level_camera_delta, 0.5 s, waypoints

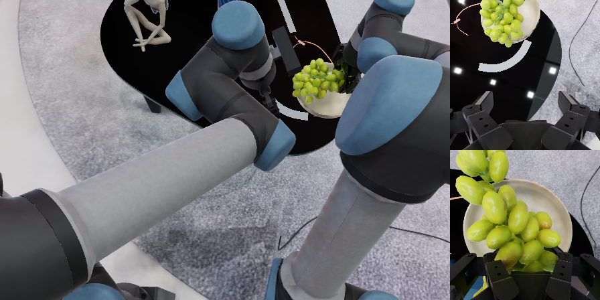R 341 786 588, -9 100 1, 21 3 -98, 44. L 110 658 460, 29 93 22, 30 13 -95, 85. Camera 882, 2 90 43, 100 -2 0

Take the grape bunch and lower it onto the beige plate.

R498512498499500499461 L500500500500500500501
